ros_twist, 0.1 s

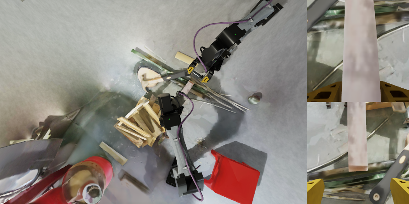R 124 -118 223, 14 56 -81, 97 -24 0, 71. L 165 49 162, -17 -57 -81, -97 24 4, 35. Camera 233 219 1007, 6 -15 -99, -92 -39 0

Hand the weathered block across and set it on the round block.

right_twist: {linear: {x: 0.000, y: 0.000, z: 0.000}, angular: {x: 0.00, y: 0.00, z: 0.00}}
right_gripper: {position: 0.071}
left_twist: {linear: {x: 0.000, y: 0.000, z: 0.000}, angular: {x: 0.00, y: 0.00, z: 0.00}}
left_gripper: {position: 0.000}
